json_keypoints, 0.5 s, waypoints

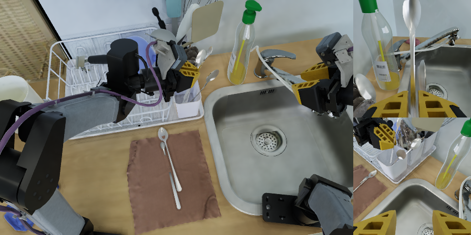R 210 -249 431, 65 57 -51, 66 -75 1, 30. L 335 -55 346, 15 -97 -18, -99 -15 -1, 5. Camera -74 21 882, 48 -2 -88, -14 -99 -5
{"right": {"points": [131.8, -317.2, 491.9, 193.0, -230.2, 430.9, 226.3, -267.9, 431.3]}, "left": {"points": [317.1, 61.9, 367.9, 322.3, -56.7, 346.4, 347.0, -53.0, 346.6]}}

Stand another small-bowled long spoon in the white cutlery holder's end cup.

{"right": {"points": [132.0, -317.2, 492.0, 193.2, -230.4, 430.8, 226.2, -267.8, 431.3]}, "left": {"points": [311.1, 65.6, 331.1, 304.2, -54.2, 310.1, 345.9, -49.2, 310.0]}}
